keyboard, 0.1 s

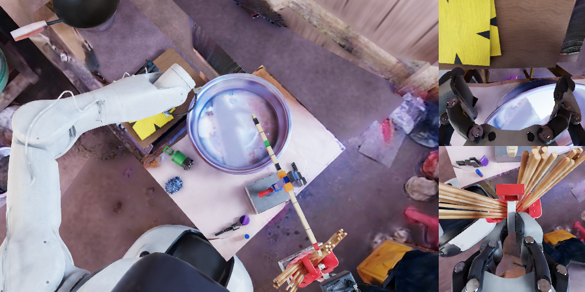R 272 928 -130, -26 77 59, 92 0 40, 11. L -141 1070 413, -9 96 27, 70 -13 70, 115. Camera 1176, 0 97 23, 100 0 0

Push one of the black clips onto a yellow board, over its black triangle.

R> x11 L> a12 f8 s1 k2 j2
